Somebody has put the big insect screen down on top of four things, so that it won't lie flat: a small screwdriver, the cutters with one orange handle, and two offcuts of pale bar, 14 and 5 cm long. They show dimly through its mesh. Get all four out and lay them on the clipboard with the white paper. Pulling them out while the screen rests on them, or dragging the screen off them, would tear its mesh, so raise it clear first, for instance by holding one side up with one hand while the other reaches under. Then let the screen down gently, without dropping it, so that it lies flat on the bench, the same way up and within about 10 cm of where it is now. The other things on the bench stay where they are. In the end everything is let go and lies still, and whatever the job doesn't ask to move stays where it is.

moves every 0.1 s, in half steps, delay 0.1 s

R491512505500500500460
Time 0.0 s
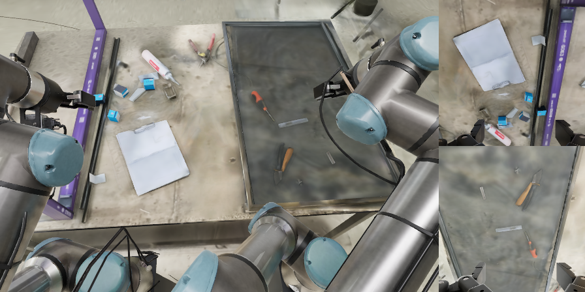C558 R576629367498588548400502492088 L407629357496587548400499493088

R483522508500500500460
R461552519500500500460
R442578529
R416612542500500502467
R397638554500500504483
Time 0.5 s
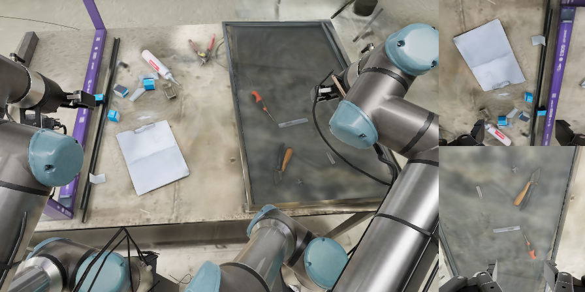C558 R570638370498588548400502492047 L407629357496587548400499493088

R380656560
R371668563501500506500
R365674564501500506500
R363678564503500506500
R363680562503500506500
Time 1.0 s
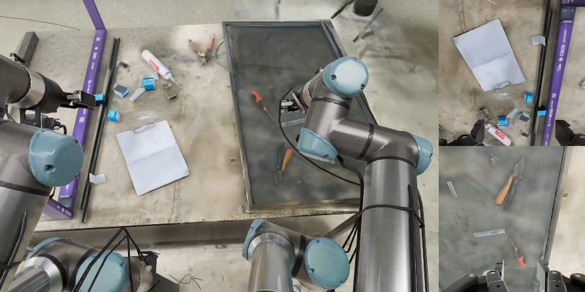C558 R553660379496587549400500492046 L407629357496587548400499493088

R366682560501500506500
R370684558501500508500
R372688555501498508500
R385684548501498506500
R396678543
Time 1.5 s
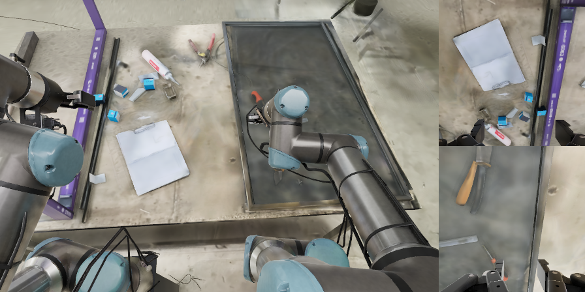C558 R532690389492587549400496492046 L407629357496587548400499493088

R419654532
R436632524
R458598515
R473570509
R483544504
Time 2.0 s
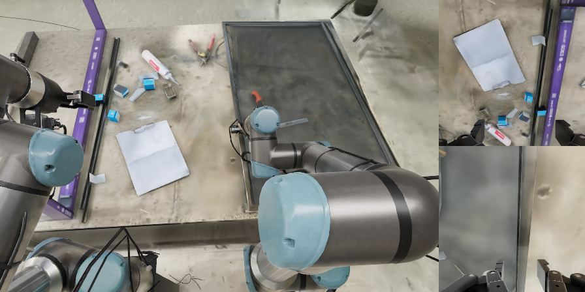C558 R524707393491586550400495491046 L407629357496587548400499493088

R490524501
R494512499
R496506500
hold
hold
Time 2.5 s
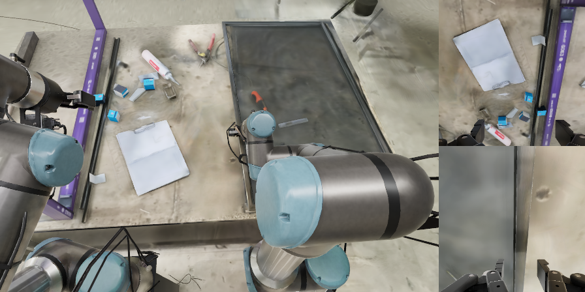C558 R523710393491586550400495491046 L407629357496587548400499493088

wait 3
R500510500
R498522500
R498540500
R496554500
R496556500
R496552500
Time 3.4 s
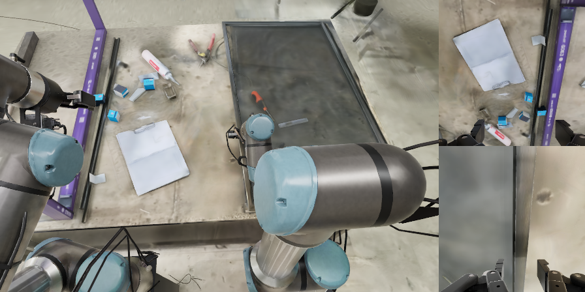C558 R522715393491586549400495491046 L407629357496587548400499493088

R498542500
R498530500
R500520500500500500460
R500510500500500500460
R500506500500500500460
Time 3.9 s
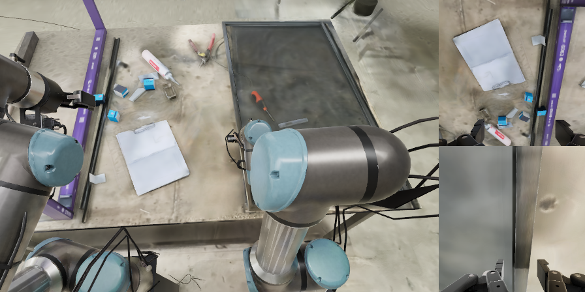C558 R522721393491586549400495491041 L407629357496587548400499493088

hold
R500500500500500500463
R500500500500500500480
R500500500500500500481
R500500500500500500481
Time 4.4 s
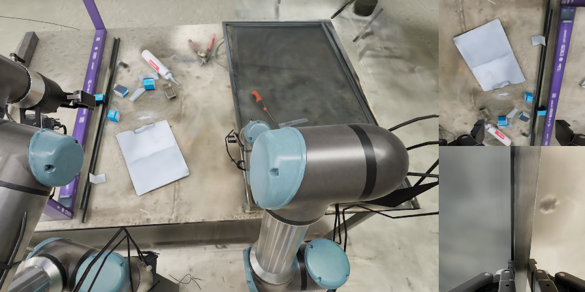C558 R522721393491586550400495491019 L407629357496587548400499493088

R502486500500500504481 L511508507500500500478
R502474500 L524516517500500500478
R506442499499500512490 L554536539500500500478
R510412501498500516490 L580552556
R520370504499500526490 L611574578498496500493
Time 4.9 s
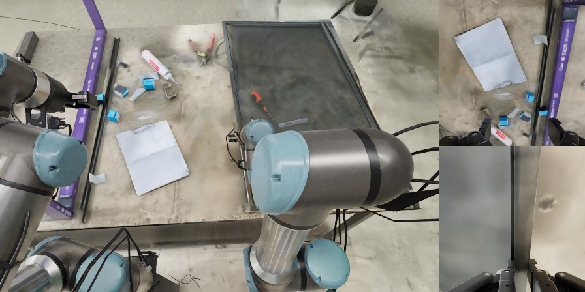C558 R522716393488587549401491491019 L412632361496587548400499493066

R528336505498500532490 L635590595498494500500
R544304505497500538490 L652602608496490500500
R554282505499500542490 L663608613496488500500
R568270504499502544490 L669612618494486497500
R580264506498502546490 L671614618494484497500
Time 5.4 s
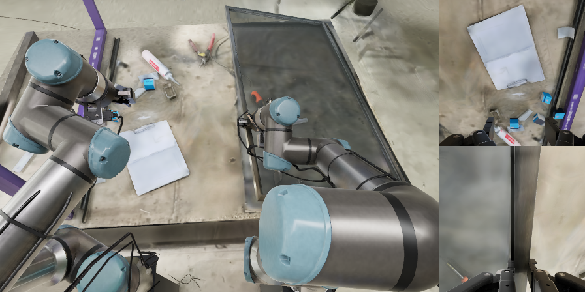C558 R528691394474584547404474492019 L432645375494588547401499488066

R592264505498502546490 L673614618492482497500
R602266507498500548490 L673614618492480497500
R614272506498500548490 L673612618492480497500
R624276507498500548490 L672614620492480497500
R636282509498502548490 L672614620492480497500
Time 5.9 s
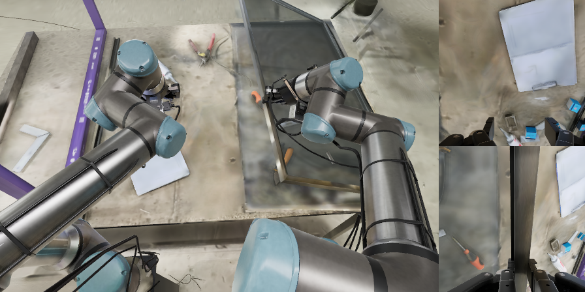C558 R543658395454576545413452493019 L457662393491590542402500479066

R644288510500502548490 L672614620492480497500
R656298511500502548490 L674614621492480497500
R664304512500502548490 L674614621492480497500
R674316514498502548490 L674616621492480497500
R682324515498502546490 L672616620492480497500
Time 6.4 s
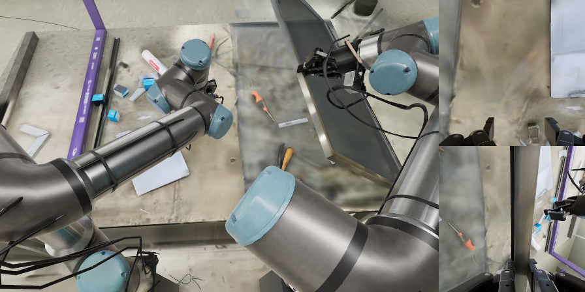C558 R565628397436564544427431494019 L483679412488592537405500469066

R676342514499502544490 L672616620492482497500
R670360513499502542490 L672616620492482499500
R648386510500502534490 L673616618494484499500
R628408508500502530490 L673616618494486499500
R596434506499502522490 L675616619496488500500
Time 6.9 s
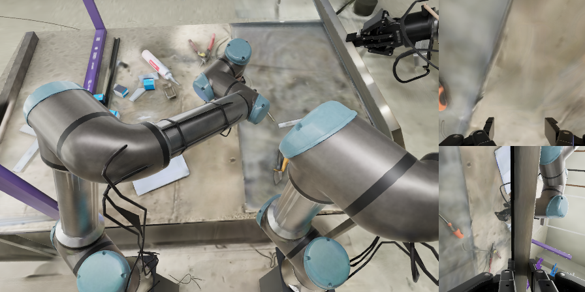C558 R592606399424548543445417496019 L511697432486594532409500459066

R570454505500500516490 L674616621496490500500
R544470503501500510490 L667608616498494500500
R526482501 L660602609
R512490501 L635586594
R506494501 L615572579
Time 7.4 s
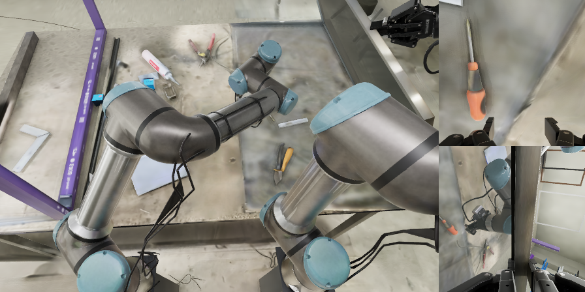C558 R598602400421544543450414496019 L533711448485594531410500456066

R504496500 L584554557
L560538540
L537524523
L521514513
L511508505
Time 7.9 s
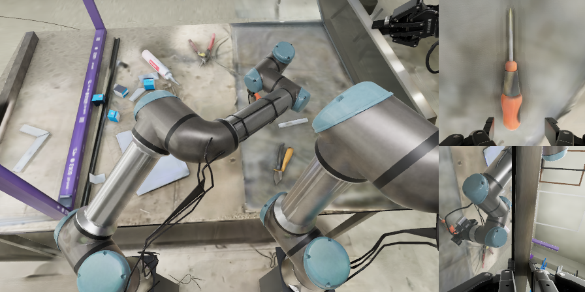C558 R599601400421544543450414496019 L544718455485594531410500456066

L506504503
L504504500
L502502500
L502502498
hold
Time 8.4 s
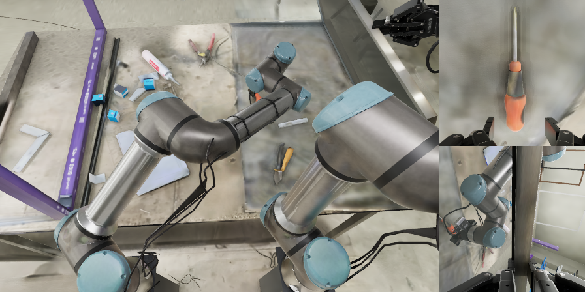C558 R599601400421544544450414496019 L544718455485594531410500456066

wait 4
L497514506
L497526510
L494548519500498500500
L491564527500496498500
L490566529
L491564527
L491550521
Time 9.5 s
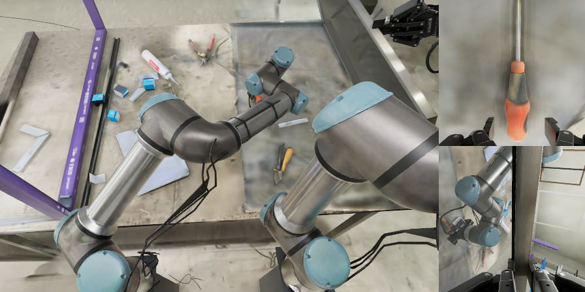C558 R599601400421544544450414496019 L543726458484594531411500455066

L492538515
L495524511500500500460
L497512508500500500460
L497506506500500500460
L500502504
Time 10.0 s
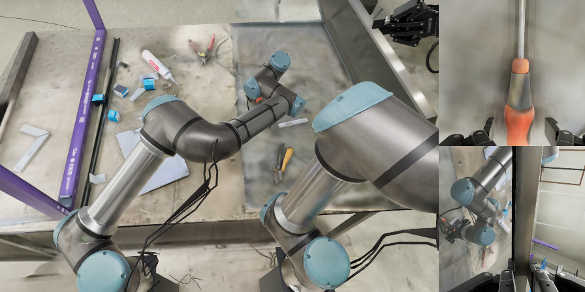C558 R599601400421544544450414496019 L543731459485594530411500455052

L498498504500500500460
L498494502500500500463
L498494502500500500471
L500496502500500500471
L500496502500500500471
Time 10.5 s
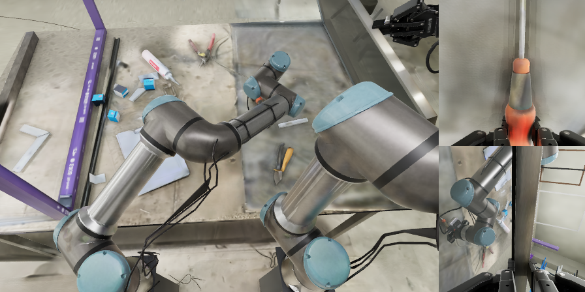C558 R599601400421544543450414496019 L543731460484594530411500455029

L500496502
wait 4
L501484494
L499466490
L489424472
L479386457
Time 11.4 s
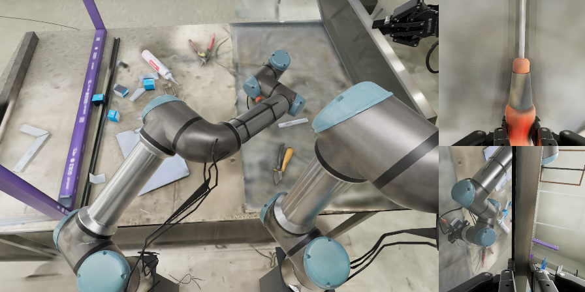C558 R599601400421544543450414496019 L542727459484594530411500455029

L438372430
L399370409
L352400393500502500490
L321430385
L297458380500504500490
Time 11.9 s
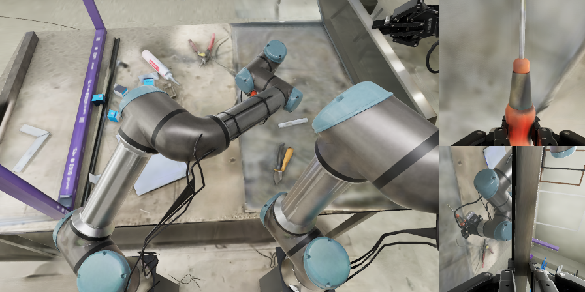C558 R599601400421544543450414496019 L529712448484594530411499455029

L286478376500506498490
L280488374500506498490
L278492374500506498490
L278494374500506500490
L278496374500506500490
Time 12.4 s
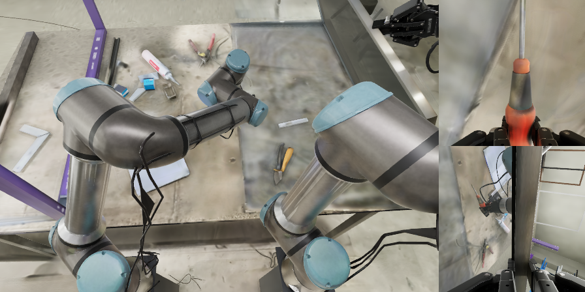C558 R599601400421544543450414496019 L497709430485594530409500458029

L278496375500506500490
L278496375500506500490
L278496375
L278498375500506500490
L282508376
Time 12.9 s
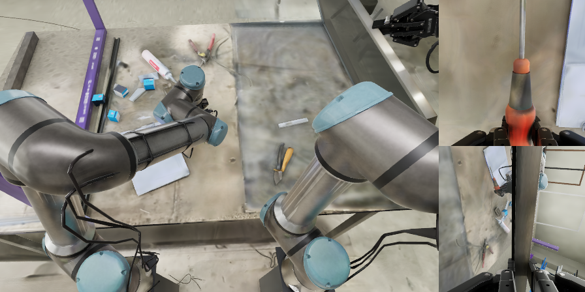C558 R599601400421544543450414496019 L463708411486594531408499460029

L284520376
L319556397
L353590415
L403604441
L438608462
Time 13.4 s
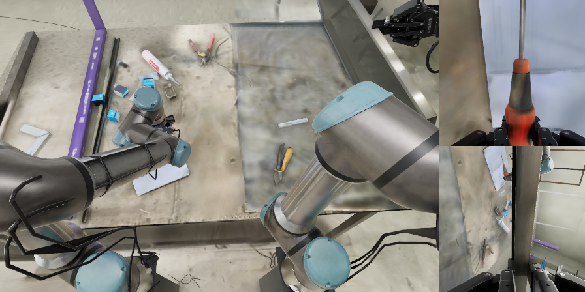C558 R599601400421544543450414496019 L435715396487594531408500462029

L467590478
L482568486
L491544493
L497526496
L498514498
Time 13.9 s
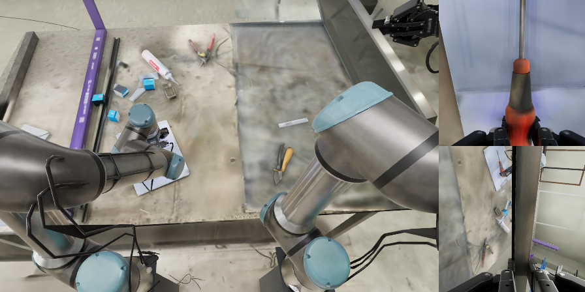C558 R599601400421544543450414496019 L431726394487594531408500462029

L500508498
L500504498
hold
hold
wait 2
L500500500500500500520
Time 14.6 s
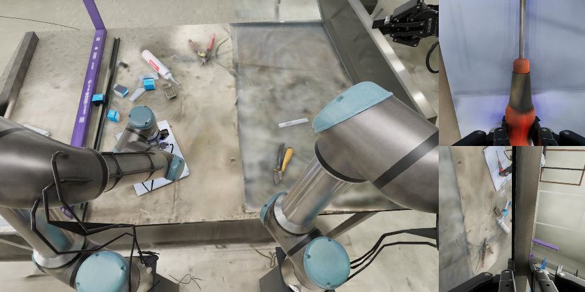C558 R599601400421544543450414496019 L431727393487594531408500462029

L500500500500500500520
L500498500500500500520
L500498500500500500520
L500482498500500500514
L503468494
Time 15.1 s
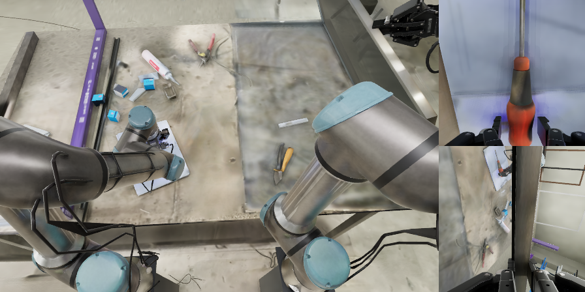C558 R599601400421544543450414496019 L431727393487594531408499462049

L513430490
L526396485
L571382479500504500533
L612378472496508500533
L659408469490518499533
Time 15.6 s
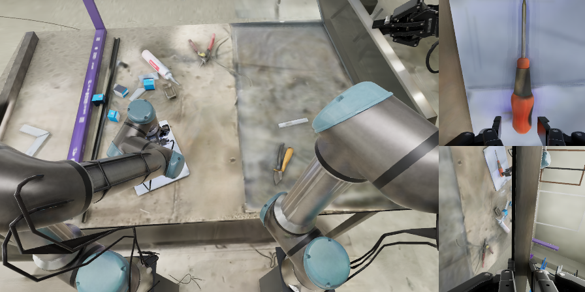C558 R599601400421544543450414496019 L438713391487594530407499463057

L691438469486526498532
L713466470480536500518
L725486472474544499500
L731496472472550500500
L735504471470554500500
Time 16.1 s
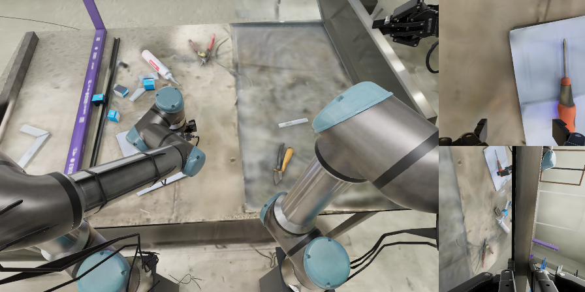C558 R599601400421544543450414496019 L470708387493597522402497481082

L737506471468556500500
L737508471468556500500
L737508471468556500500
L735508471468556500500
L735508471468554500500
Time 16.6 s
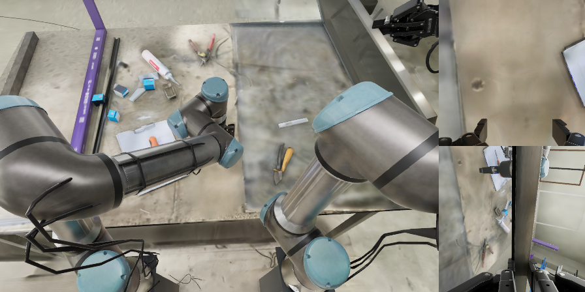C558 R599601400421544543450414496019 L502709383497600508400496508082

L735508471468554500500
L735514471472546500500
L735520471476540499500
L723532471484528500500
L711542474490520499500
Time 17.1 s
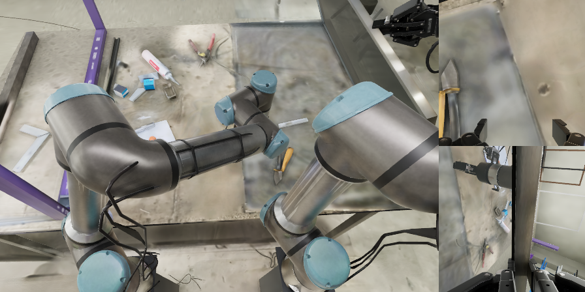C558 R599601400421544543450414496019 L537711379497600494405499532082

L678546476494512499500
L650548480496506500500
L609540485
L576530489
L547520494
